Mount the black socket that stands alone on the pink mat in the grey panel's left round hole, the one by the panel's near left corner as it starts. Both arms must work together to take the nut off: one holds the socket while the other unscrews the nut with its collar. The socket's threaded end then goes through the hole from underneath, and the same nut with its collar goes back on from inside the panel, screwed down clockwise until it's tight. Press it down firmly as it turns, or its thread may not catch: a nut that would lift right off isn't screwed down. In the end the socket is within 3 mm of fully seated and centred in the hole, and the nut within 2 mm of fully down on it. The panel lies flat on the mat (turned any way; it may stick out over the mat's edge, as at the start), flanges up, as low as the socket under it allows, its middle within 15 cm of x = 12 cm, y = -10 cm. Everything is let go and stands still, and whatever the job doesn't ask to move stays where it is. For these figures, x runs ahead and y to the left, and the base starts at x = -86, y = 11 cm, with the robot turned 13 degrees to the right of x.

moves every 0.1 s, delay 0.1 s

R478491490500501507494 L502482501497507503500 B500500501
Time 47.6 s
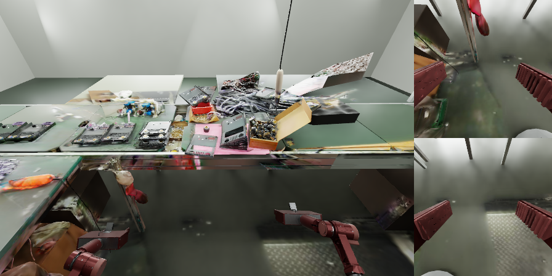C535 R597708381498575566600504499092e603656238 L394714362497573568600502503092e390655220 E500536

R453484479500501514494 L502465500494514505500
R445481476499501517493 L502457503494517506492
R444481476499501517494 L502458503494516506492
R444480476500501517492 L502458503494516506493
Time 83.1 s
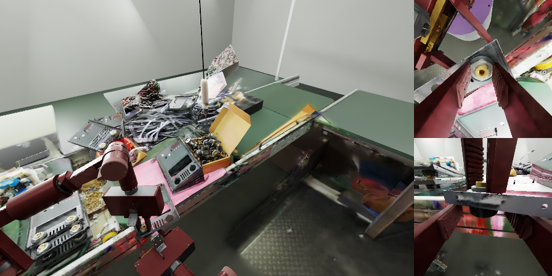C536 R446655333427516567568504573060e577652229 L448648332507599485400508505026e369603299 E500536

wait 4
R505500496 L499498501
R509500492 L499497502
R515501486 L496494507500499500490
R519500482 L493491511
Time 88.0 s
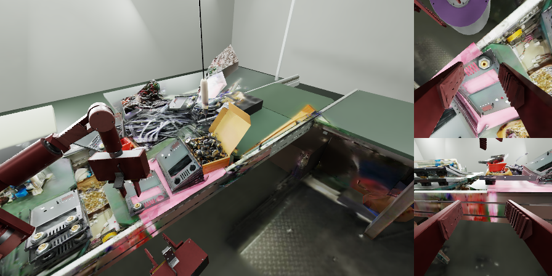C536 R457654323427515567568504573060e588653220 L435629351509599486400509500044e368590305 E500536

hold
hold
hold
hold
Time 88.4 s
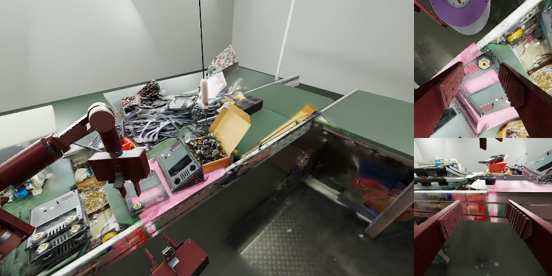C536 R457654323427515567568504573060e588653220 L435629351509599486400509500044e368590305 E500536

hold
hold
hold
hold
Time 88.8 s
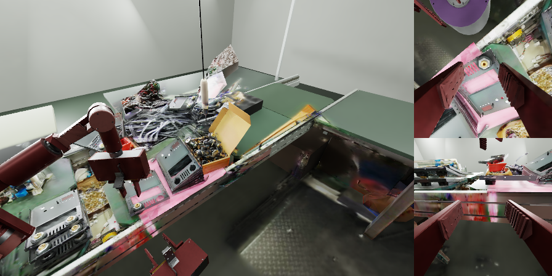C536 R457654323427515567568504573060e588653220 L435629351509599486400509500044e368590305 E500536

hold
hold
hold
hold
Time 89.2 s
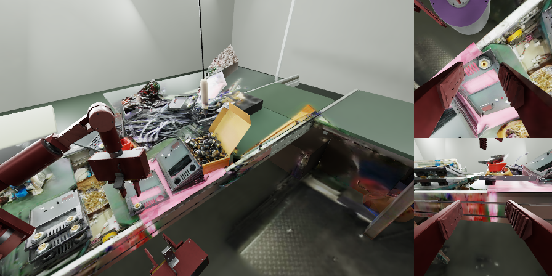C536 R457654323427515567568504573060e588653220 L435629351509599486400509500044e368590305 E500536

done
